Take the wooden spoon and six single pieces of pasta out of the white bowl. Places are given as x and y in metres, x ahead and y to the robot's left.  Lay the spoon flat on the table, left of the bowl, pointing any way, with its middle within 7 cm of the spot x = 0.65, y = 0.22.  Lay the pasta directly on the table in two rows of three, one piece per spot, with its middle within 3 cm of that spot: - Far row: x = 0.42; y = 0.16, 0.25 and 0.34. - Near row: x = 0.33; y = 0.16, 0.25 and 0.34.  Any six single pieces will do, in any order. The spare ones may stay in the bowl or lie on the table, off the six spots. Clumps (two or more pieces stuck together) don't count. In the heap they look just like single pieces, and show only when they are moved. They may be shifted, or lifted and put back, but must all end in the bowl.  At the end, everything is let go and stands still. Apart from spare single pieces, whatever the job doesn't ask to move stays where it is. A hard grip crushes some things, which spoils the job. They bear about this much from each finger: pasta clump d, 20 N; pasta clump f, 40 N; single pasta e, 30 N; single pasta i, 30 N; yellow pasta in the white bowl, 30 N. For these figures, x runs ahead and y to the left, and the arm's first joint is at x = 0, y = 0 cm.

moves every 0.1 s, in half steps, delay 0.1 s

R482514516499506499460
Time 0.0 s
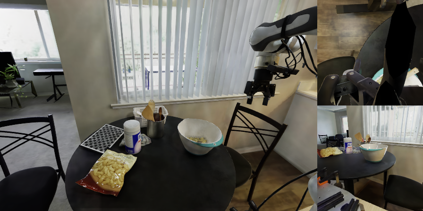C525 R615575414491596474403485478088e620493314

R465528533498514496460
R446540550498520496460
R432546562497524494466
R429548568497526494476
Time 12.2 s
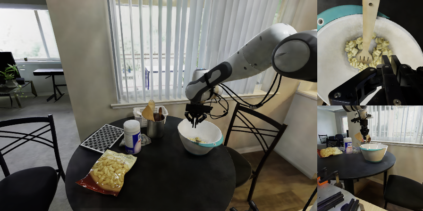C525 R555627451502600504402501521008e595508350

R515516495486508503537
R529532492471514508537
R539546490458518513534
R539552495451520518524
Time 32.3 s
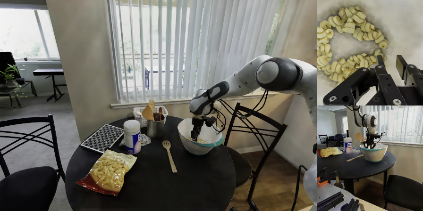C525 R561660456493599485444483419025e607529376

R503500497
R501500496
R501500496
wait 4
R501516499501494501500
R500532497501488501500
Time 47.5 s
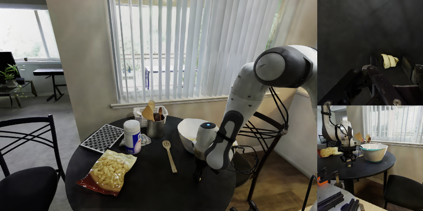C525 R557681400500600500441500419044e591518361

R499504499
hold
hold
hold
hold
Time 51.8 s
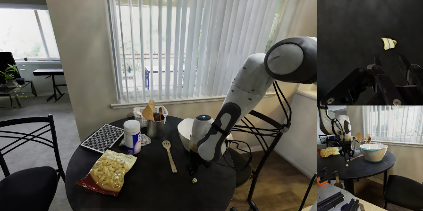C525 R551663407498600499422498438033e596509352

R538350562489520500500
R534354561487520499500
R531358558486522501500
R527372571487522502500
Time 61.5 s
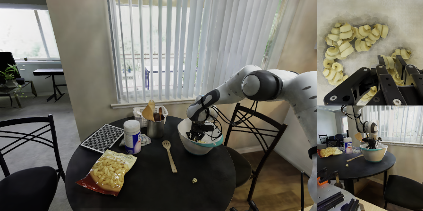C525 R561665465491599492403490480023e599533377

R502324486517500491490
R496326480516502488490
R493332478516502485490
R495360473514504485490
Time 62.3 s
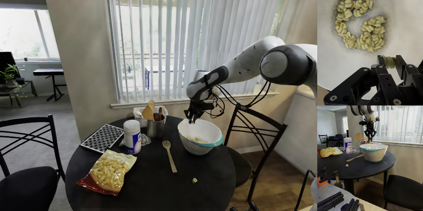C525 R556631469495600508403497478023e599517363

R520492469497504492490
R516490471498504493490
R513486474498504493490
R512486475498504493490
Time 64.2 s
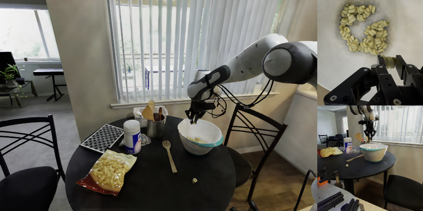C525 R558630466497600508402499480023e599515361

R503496494
hold
hold
hold
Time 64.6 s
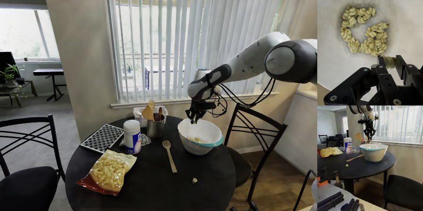C525 R558629466498600507402500480023e599513360

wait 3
R492504473
R485506448
R478508423
R475506409500500500490
R476504405
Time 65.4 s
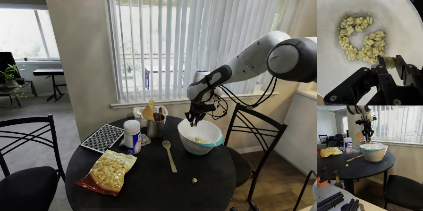C525 R555632455500600505402501480023e599511356

R484500431
R484500431
R483500427
R478504417503502503490
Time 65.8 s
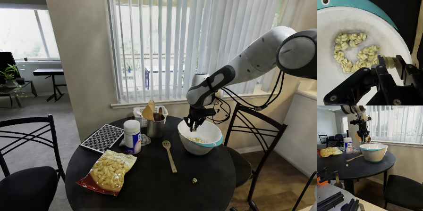C525 R553632445500600504402501480023e599507350

R480502433
R477508433
R476514432
R471524422
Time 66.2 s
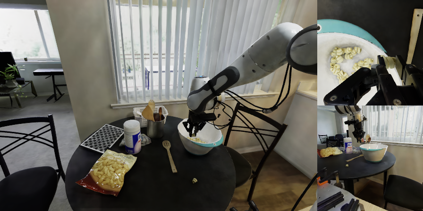C525 R550634434501600503402501481023e599504345

R475518439
R474528443503500503490
R472538447
R468550446
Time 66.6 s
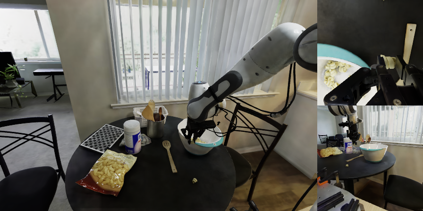C525 R547639423501600503402502481023e598503343

R471542460
R467548459502500504490
R463556461
R459566456
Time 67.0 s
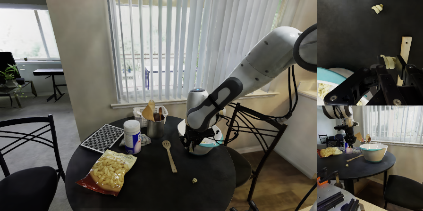C525 R544645415501600502402502481023e596503343

R465556468
R463560466502502504490
R460562463
R459568456502502504490
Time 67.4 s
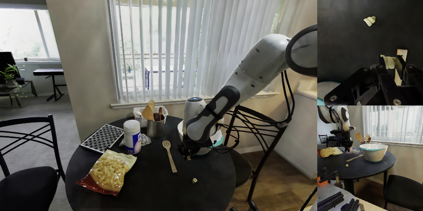C525 R540654407502600502402502482023e592506345

R463556466
R463560466499500504490
R463562466
R460570461
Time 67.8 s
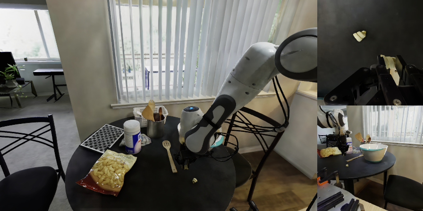C525 R536662400502600500402502482023e588509347

R466556469
R468556473
R471552479
R472550483
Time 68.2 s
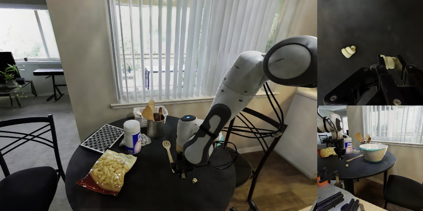C525 R532670393502600500402502481023e583512349

R477540490
R480538495
R482534502
R482534505502502504490
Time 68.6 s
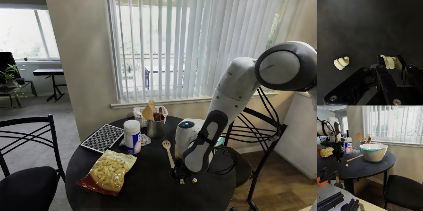C525 R531675390502600500402502481023e579515350

R482528508
R482526511
R479526514
R479528514
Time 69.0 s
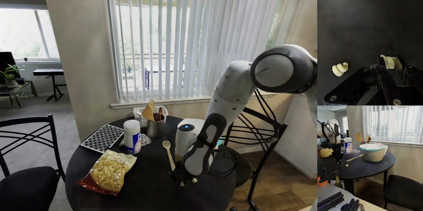C525 R531678389502600499402502482023e578517351

R479530514
R479528514
R479522514
R481518515
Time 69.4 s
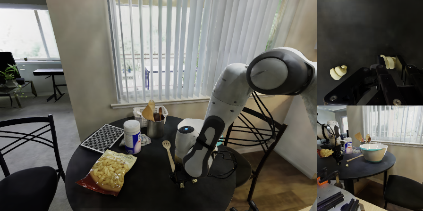C525 R531680389502600499402502482022e577518352

R481512515
R481510515
R481510515
R481510515
R482510513
R482510513
R482510513
R482510513
R482510513
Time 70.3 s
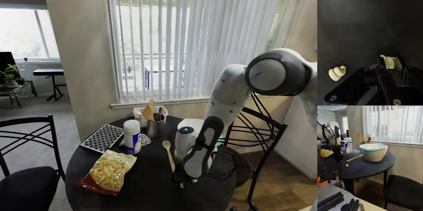C525 R531680389501600500402501482022e576519352

R485510511
R489508509
R493506505
R497502503
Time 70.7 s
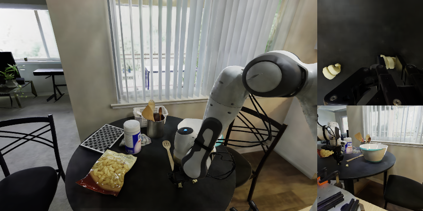C525 R529681391500600501402500482022e575520353

hold
hold
R501502499500500500514
R501502499500500500509
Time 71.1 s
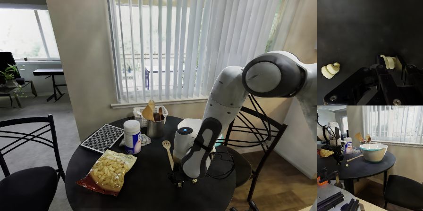C525 R529681391500600501402500482026e575521353

R504476501500500500509
R504450504
R515418522500500494500
R527392536500500489500
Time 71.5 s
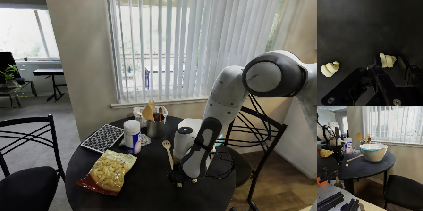C525 R528678393500600502402501483031e577518351

R546376559499500483500
R558368575501500479500
R567370586500498476500
R569374588500498476500
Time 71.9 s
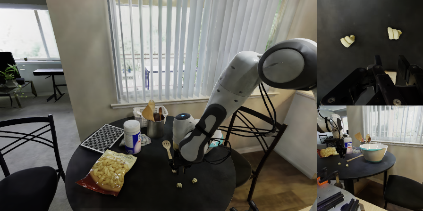C525 R534661406510599504402511485031e583511347

R567378586499496477500
R566382585498496476500
R565386586498496476500
R565390589498496476500
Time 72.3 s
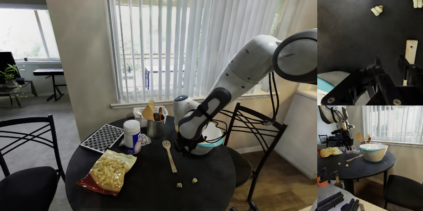C525 R543644421522597506403522487031e588508345

R560414585496496478500
R554438580495496479500
R550460576495496482500
R533480552494496486500
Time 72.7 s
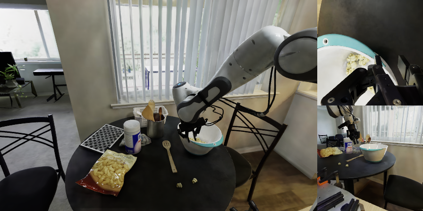C525 R550635433530595507406531488031e589508346

R532494557494496486469
R535500562492496485469
R540500575492496485472
R532500559492496488483
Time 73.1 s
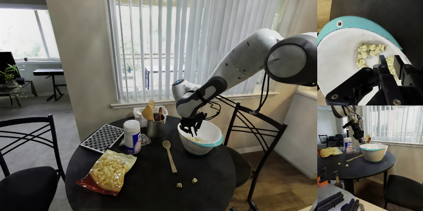C525 R556634444537593508408538488004e587512351

R532500562492496488493
R534498566492496488500
R539496576492496485500
R529496560492496488500
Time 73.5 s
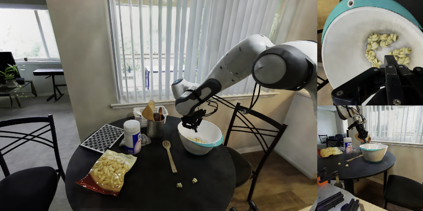C525 R561634454543590509411543489000e585517356

R535508559492498488500
R541520559492498488500
R548528566494498486500
R555546556491498489500
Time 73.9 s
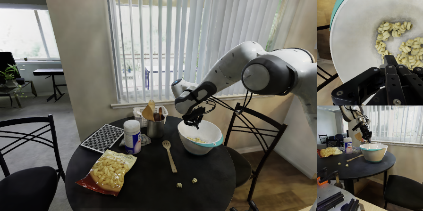C525 R566636462547588509413548490000e583522361

R554562542490496493500
R555572529490496496500
R536554520492496500500
R532552513493496502500
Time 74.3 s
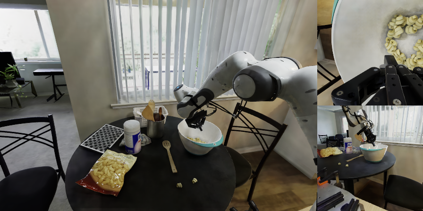C525 R574646468551586508415552490000e582529366

R527548509494494503500
R529548507494494503500
R528546504494496503500
R524538500494496503500
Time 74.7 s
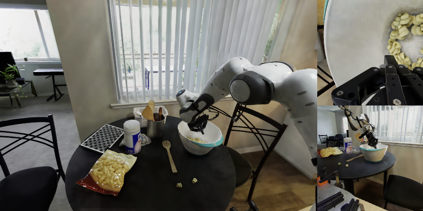C525 R579654469551586508415552490000e582533370

R520530499494496503500
R515522498494496503500
R514518497494496503500
R514518497494496503500
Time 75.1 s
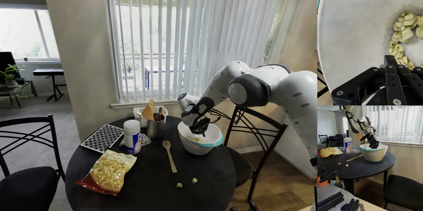C525 R580658470551585508415552489000e582535371

R514518497493496505500
R514518497493498505500
R514516497493498505500
R511512497496496504500
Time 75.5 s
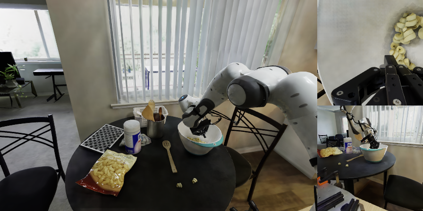C525 R582660470551585508415552489000e582536372

R506508497496496504500
R504504496494496503500
R504502493494498503500
R504500493494498503500
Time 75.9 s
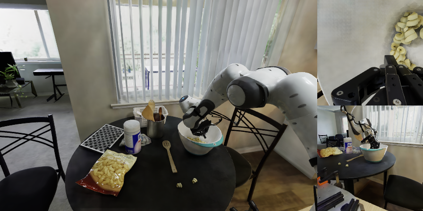C525 R582661470551586508415552489000e582537372

R504500493494498503500
R504500493494498503500
R504500493494498503500
R504500493494498503500
R503500494494498503500
R500500492496498504500
R497500492
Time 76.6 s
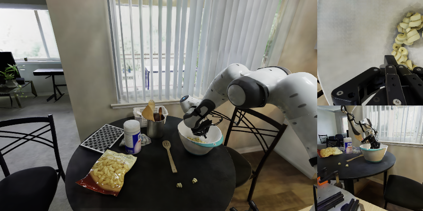C525 R584661470551586508415552487000e583537372

R494498492
R494498492
R494498492
R494498492
R494498492
R495498493
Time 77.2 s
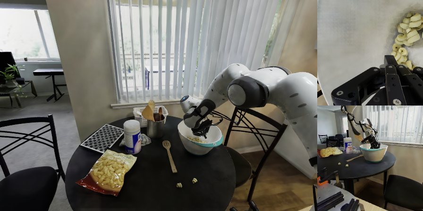C525 R583662470550586508415551487000e583537372

R498496493
R500496494
R500496494
R498496496
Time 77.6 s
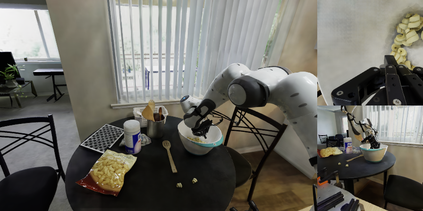C525 R583662470550586508415551486000e583537373

R497498494
R497498494
R507514495
R517530496
R523542499
R526550502
R523548505
R519544506
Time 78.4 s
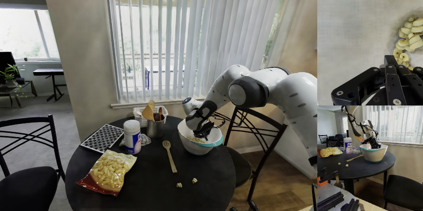C525 R587668469549587507414549486000e584538374

R517540508
R516536509
R510536509500500503500
R505536510499500510500
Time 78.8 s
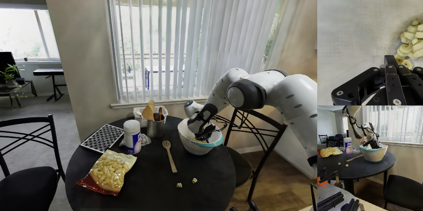C525 R589672469548587506414549486000e585540375

R500528508500500508500
R499520507500502506500
R499514504
R494510503
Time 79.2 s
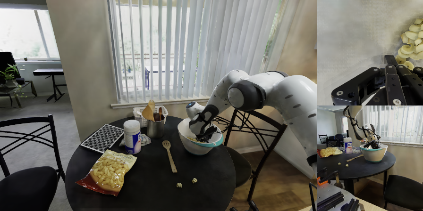C525 R589674470546589507412546486000e586541377

R487516502499500507500
R483524504498500514500
R480528504498500520500
R479528502497500521500
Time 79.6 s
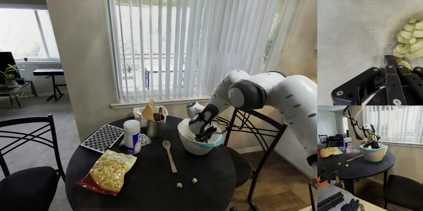C525 R587675470541591506410541486000e587541377

R476524500498500520500
R473520497499500516500
R469516496499500516500
R460514493498500517500
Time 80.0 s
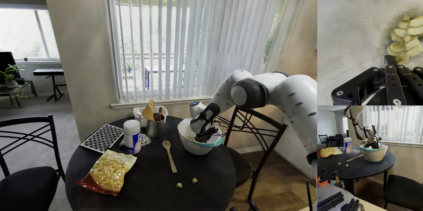C525 R585677470533594506407534486000e590541378

R454514491497500521500
R457510488495500523500
R473498488495500517500
R485484489496502513500
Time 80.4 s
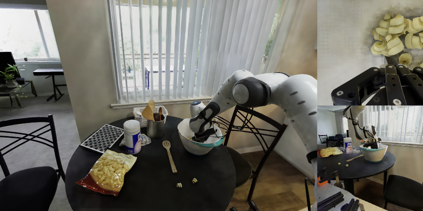C525 R578679470523597504404523485000e593540379

R491462489497502506500
R492446485
R485428484497500503500
R479418481495500506500
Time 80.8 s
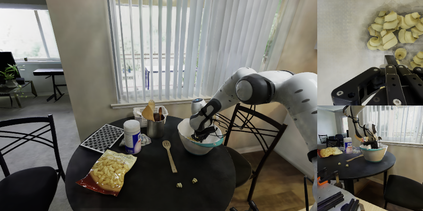C525 R576671471519598506403520485000e594536377

R463400485492502512500
R449388488491502519500
R439380493491502522500
R436378496490500523500
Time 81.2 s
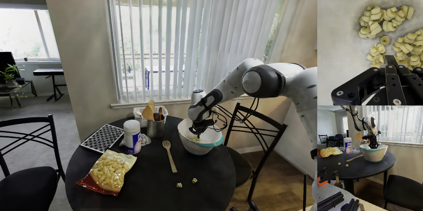C525 R567655471509599505402510485000e597529373

R446396497490500520500
R455416499492500517500
R472454498493502510500
R487482496493502505500
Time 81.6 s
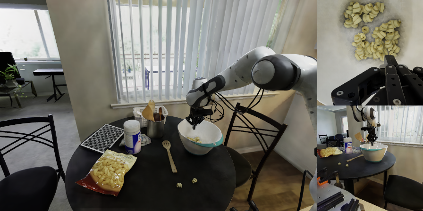C525 R560642472500600504401501484000e599524370

R497500494493502502500
R500506494492502500500
R501506496493500499500
R500506497493500499500
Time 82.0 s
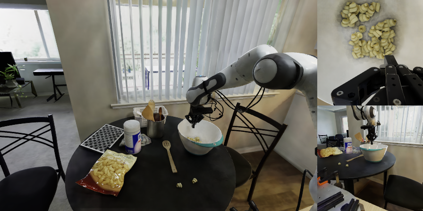C525 R560641471500600503401500484000e599523370

R500504497494502500500
R500504497494502500500
R500504497494502500500
R500504497494502500500
R499504499494502500500
R500504497494502500500
R500504500
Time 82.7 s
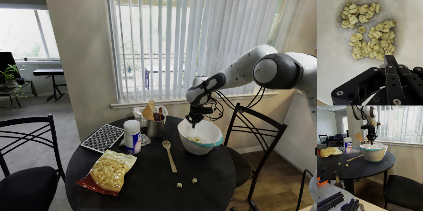C525 R560641471499600502401500485000e599523370

R500504500
R499504501
R520516499488504495525
R539528495481506491525
R554550498478508488522
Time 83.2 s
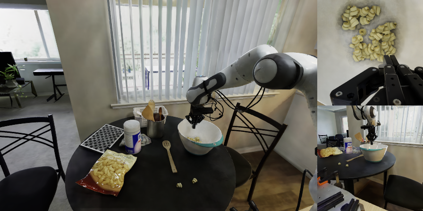C525 R562642469501600499401501485013e600524370

R561570502478510488513
R550572505483508489500
R534576504487506493500
R520572505493502496500
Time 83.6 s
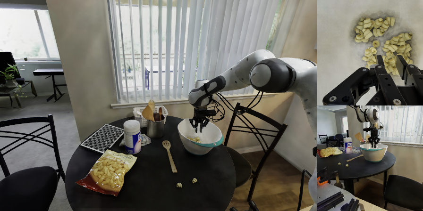C525 R570651468505599490401504489026e600528374

R512564505
R509554508
R506544511
R505538513
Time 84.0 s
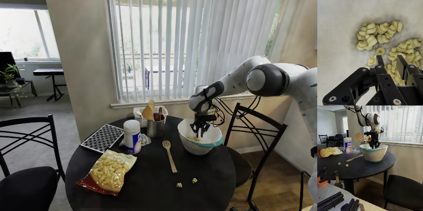C525 R571659466505599487401504489026e600532377

R503534514
R503532514
R505530513
R505530513
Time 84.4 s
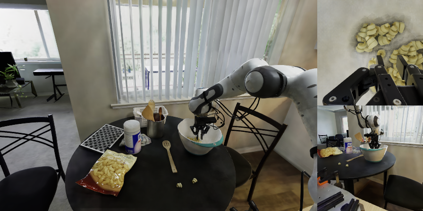C525 R571662466505599487401504489026e600534378

R505532513
R505528513
R503522514
R503516514
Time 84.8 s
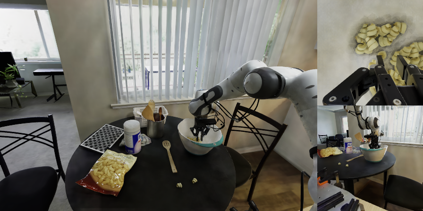C525 R572665466505599487401504489026e600535378

R503512514
R503510514
R503510514
R503510514
R503512514
R502512513
R500510508
